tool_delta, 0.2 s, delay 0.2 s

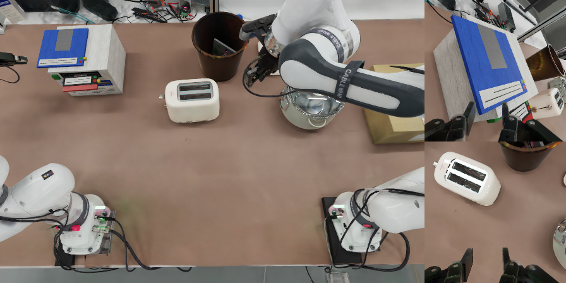R 133 679 457, -20 98 6, 84 13 52, 41. L -756 821 653, 77 51 38, 62 -73 -27, 35. Camera 1061, -1 94 35, 100 1 0

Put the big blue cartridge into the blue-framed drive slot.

R500500500500500500499 L475469495466531452499
